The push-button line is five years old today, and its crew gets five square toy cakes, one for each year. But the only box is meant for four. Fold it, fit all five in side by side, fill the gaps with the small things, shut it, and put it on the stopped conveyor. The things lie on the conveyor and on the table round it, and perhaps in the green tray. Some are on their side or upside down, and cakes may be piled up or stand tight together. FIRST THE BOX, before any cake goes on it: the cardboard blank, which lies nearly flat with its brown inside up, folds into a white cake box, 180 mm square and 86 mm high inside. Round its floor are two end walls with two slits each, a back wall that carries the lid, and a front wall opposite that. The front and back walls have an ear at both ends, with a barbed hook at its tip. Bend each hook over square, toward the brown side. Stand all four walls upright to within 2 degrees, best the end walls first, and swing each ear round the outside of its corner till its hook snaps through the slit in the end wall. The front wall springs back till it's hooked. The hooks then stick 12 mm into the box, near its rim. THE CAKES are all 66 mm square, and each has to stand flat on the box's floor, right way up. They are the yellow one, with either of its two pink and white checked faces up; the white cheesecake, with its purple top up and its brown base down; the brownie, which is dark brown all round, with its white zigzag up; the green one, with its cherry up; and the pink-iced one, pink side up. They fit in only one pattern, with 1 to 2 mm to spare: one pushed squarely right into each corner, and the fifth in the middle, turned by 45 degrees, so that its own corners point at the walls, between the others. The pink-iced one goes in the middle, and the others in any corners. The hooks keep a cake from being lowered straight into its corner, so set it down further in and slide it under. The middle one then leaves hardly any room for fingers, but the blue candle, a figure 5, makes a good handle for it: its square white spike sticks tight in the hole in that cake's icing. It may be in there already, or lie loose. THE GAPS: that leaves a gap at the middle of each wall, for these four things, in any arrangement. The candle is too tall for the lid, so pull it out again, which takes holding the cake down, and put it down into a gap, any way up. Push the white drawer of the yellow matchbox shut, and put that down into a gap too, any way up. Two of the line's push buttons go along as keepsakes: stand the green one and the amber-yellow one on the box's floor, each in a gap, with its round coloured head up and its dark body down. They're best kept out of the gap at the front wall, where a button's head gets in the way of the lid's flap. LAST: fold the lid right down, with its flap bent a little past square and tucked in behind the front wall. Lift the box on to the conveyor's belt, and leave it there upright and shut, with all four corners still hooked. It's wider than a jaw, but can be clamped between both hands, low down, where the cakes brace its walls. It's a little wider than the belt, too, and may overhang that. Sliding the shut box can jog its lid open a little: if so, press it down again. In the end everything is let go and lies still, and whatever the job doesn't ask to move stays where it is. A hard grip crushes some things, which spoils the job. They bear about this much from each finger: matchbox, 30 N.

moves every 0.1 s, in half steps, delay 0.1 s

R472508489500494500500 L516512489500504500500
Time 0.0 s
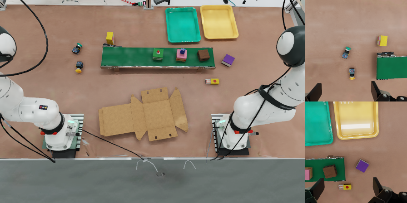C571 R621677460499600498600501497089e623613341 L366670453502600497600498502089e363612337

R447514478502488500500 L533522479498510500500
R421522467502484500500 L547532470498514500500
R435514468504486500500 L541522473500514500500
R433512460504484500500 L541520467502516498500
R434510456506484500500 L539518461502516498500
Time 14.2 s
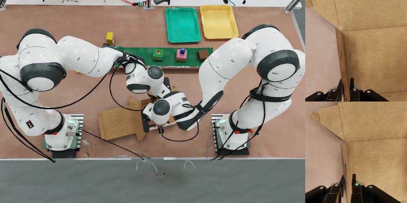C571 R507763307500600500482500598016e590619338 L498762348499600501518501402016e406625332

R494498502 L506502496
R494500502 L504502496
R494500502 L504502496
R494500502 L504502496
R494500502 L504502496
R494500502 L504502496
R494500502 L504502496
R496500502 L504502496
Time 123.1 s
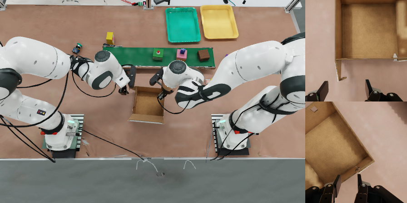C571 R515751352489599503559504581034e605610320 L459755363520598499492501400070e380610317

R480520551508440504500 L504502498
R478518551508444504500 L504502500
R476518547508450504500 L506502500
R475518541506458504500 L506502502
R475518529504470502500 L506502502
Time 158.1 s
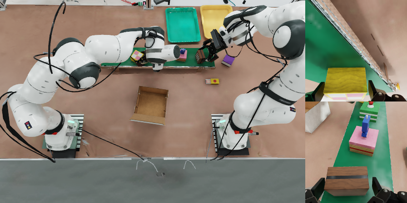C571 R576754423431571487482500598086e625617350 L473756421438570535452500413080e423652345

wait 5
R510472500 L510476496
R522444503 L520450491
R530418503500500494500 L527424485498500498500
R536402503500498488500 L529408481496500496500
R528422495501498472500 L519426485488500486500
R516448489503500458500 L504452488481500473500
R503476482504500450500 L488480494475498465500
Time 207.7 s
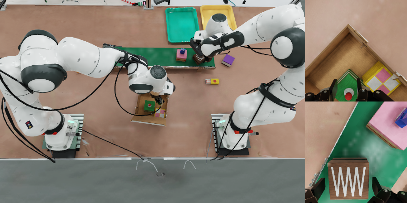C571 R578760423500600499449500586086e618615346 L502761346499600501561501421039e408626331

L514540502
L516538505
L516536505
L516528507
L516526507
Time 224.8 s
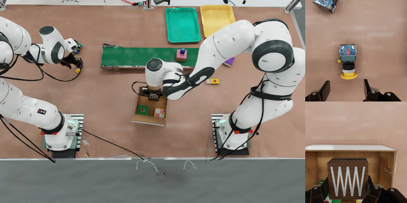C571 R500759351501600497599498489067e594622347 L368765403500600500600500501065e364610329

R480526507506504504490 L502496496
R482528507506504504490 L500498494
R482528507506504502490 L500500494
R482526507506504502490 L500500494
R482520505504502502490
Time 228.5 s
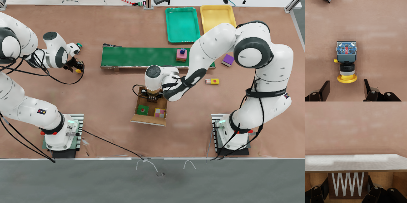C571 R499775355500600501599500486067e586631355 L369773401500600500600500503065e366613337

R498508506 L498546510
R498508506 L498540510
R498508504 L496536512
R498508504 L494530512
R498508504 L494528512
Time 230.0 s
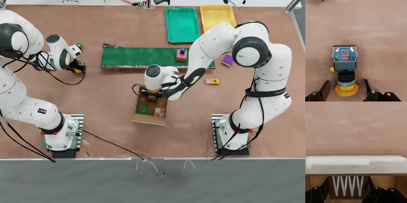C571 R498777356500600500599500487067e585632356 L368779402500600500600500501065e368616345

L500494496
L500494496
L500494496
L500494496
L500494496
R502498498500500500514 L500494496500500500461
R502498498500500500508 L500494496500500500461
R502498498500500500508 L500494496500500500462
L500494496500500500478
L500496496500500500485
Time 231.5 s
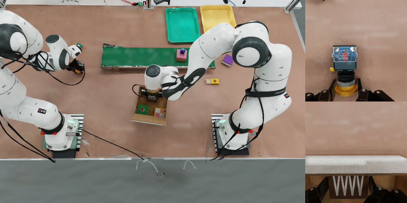C571 R498776356500600500599500487075e585631356 L368779402500600500600500501040e367615342

hold
R502482498 L500470500
R502464498 L500438500
R504448498 L512410504498508500490
R510438500 L524390507500516502490
R514454502 L546396512502526502490
R518474503 L561412516502536502490
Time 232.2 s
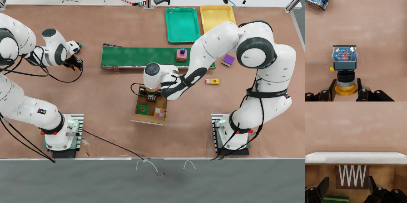C571 R496768356499600501599501488075e587629354 L371765403501600499600499493040e365611333

R518492501 L550444514502528504490
R516502499 L553462518500536504490
R514502498 L557468526498542504490
R530500497496500498475 L567470534498550504490
R544498496498500500475 L575470539500554504490
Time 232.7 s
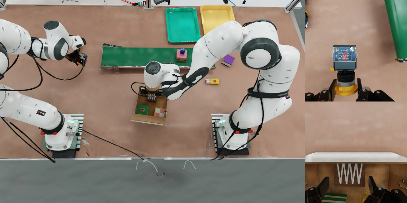C571 R498768355500600500599500487073e590626352 L382756405502600500595498470040e365608323

R558496494500500500460 L577472541500554504490
R564492492502500502468 L577478539500554504490
R566488490502500502460 L577482541500554506490
R566486490504500502464 L577488543500554506490
R544486496504500502476 L577494543498554506490
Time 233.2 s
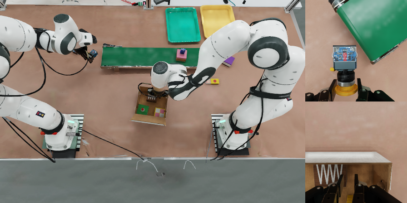C571 R510768354501600498599498487009e594623350 L396749409502600501580499440040e367608323

R524488499504500504491 L576502545498556506490
R500504502 L578510549498556506490
R484522501 L580514551498554508490
R480522503 L558520544498538508490
R476532503 L555522542498536508490
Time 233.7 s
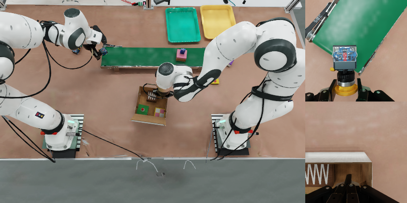C571 R515768354502600499599498487000e597621348 L410745414502600501556500417040e370609325

R470538501 L549522540498534506490
R468540499 L549520538498534506490
R466534499 L537520533498524506490
R470528499 L535522531498522506490
R474522499 L531522531498520506490
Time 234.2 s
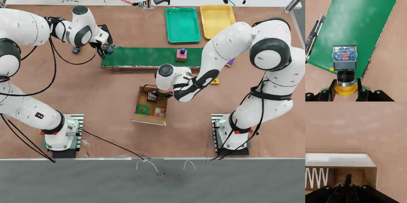C571 R513772354501600500599499489000e595622349 L417745417502600501541500409040e372611329

R476520501 L529522531498520506490
R478518501 L529524529498518506490
R478516501 L529524529498518506490
R480514499 L527524527498516506490
R484510499 L527524527498516506490
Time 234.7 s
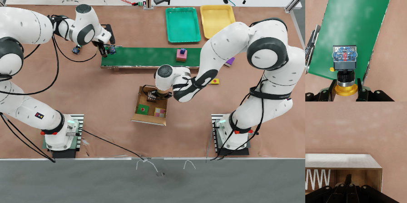C571 R512773354500600500599500488000e593624351 L421744418503600501532500405040e374611331

R490506502 L523524527498514508490
R494500502 L517524525498510508490
R498496502 L513526522498506506490
R500494502 L511526522498504506490
R502494502 L509526520500504506490
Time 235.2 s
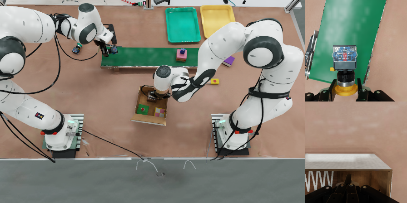C571 R510775354500600499599500487000e592626353 L422744419502600501528500404040e375612333

R502494502 L509524518
R502494502 L508522510
R502494502 L504516504
R502494502 L500506502
R502494502
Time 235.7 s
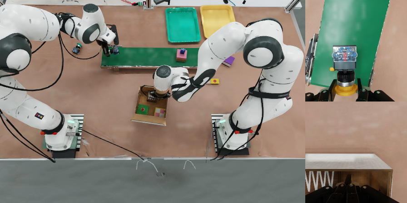C571 R510775354500600499599500487000e592625353 L424748422499600500525500403040e377614336

R502494500 L496494498
R504494500 L496492496
R504496498 L496494496
R504498498 L496494496
R506500496 L496494496
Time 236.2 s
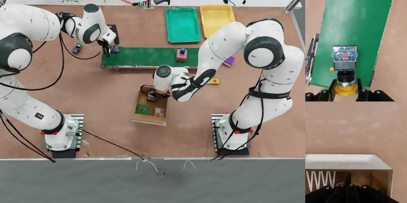C571 R510774354499600500599501487000e592625352 L424748422499600500527500404040e377614337

R506502496 L496494496
R506502496 L496494496
R506502498 L496494494
R504500498 L496494494
L496496494
L496500494
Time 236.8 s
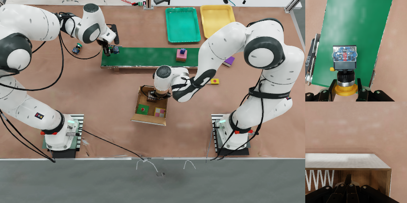C571 R510774354500600500599500488000e592625352 L424747422499600500527501404040e377614336

L498500496
hold
hold
hold
L524500509500516500490
L547500518500532500490
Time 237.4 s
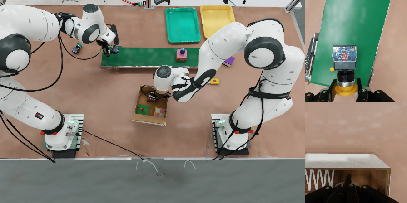C571 R510774354500600500599500488000e592625352 L424747421499600500526501403040e377614336

R490500502 L569502526498546498490
R478500505 L583506533498554498490
R466500507 L591520541496556500490
R454502508 L592532545496556500490
R446504508 L594544547494558500490
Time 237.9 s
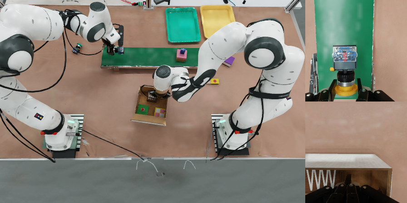C571 R509773355500600501599501488000e592625352 L435744424499600502497502400040e380616338

R444510506 L596552547494558500490
R442516504 L594560547494558500490
R440520506 L596564547494558498490
R440522506494502500500 L573564539494542498490
R440524508494502500500 L549564530494526498490
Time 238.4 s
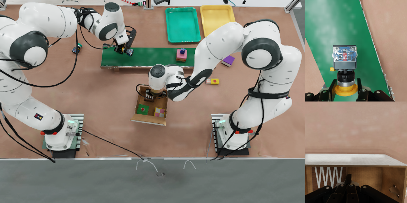C571 R502771355500600503599501488000e589626352 L449751429499600502465501406040e386622347

R452526506494502500500 L529562523496514498490
R464528505494500500500 L519558519496510498490
R476528503494500500500 L519544519498508496490
R482528501494500500500 L521534519498506494490
R496516492494500500500 L521526519498506494490
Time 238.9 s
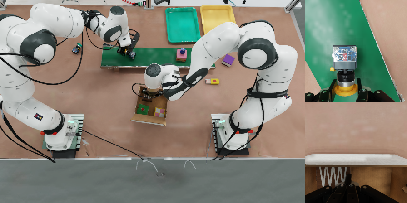C571 R498771356499600503599501488000e587628353 L451757430497600501462499408040e389626352

R509504484494500500500 L519522519498506494490
R509476484494500500500 L519522519498506494490
R509448484494500500500 L519522519498506494490
R511424480496500498514 L518522515498504496490
R513408480498498498511 L514518510
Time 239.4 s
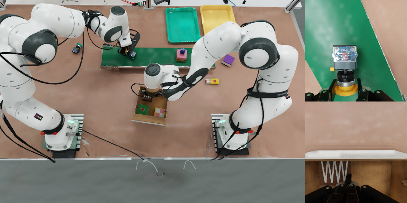C571 R497766354499600500599501486001e589626351 L452759431498600501460500408040e389627353

R515416461500496498538 L508510506
R516434449500496498526 L504502502
R518454443500496498526 L500496498
R517474461498496498513 L498494496
R515480469498498500532 L498494494
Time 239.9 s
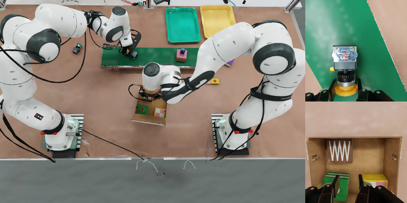C571 R496754344500600501599500487039e593620344 L453761433499600500459500409040e390630355

R511482474498498500531 L498494494
R509482474498498500529 L498494494
R509482478498500500516 L498494494
R509482482 L498494494
R511484484 L496496494
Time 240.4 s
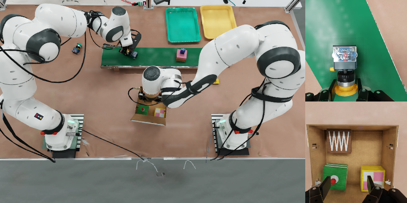C571 R496752339500600500599500487070e594618340 L453761433499600500459500409040e390629355

R510484486 L496496494
R510484486 L496496494
R508486486 L496496494
R508488492 L496496494
R510490496 L496498494
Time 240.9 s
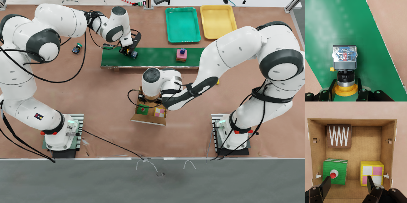C571 R496750336500600500599500488070e595617339 L453760433500600500459500409040e390629355

R510492500 L496498496
R510494502 L498500498
R510494502 L498500498
R510494502
R508494502
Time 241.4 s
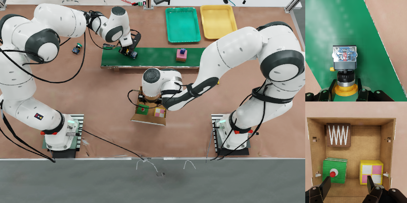C571 R497750336500600500599500487070e595617338 L453760432499600500459500409040e390629355

R506496502
R502498502
hold
hold
hold
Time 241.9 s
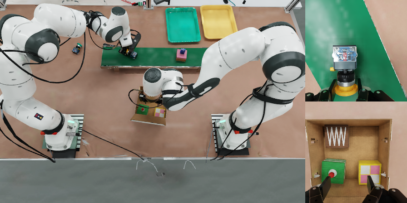C571 R498749336500600501599500486070e596616337 L453760432499600500459500409040e390629355

hold
hold
hold
hold
L500500502500500500521
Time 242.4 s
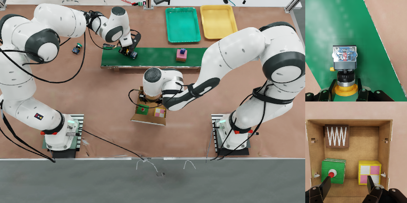C571 R498749337500600500599500487070e596616337 L453760432499600500459500409040e390629355

L500500502500500500521
L500500502500500500521
L500500502500500500512
hold
hold
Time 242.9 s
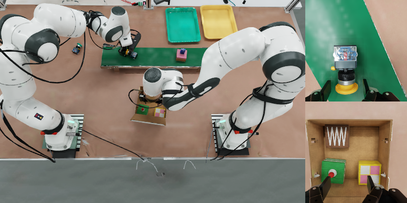C571 R498749337500600500599500487070e596616337 L453760432499600500460500409061e389628354

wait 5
R505516518498500500483 L502472500
R511532536498500500483 L502442500
R511532534498500500484 L502442500
R517542541500498500482 L490428504500496500500
R520548547502498500482 L480424505498490500500
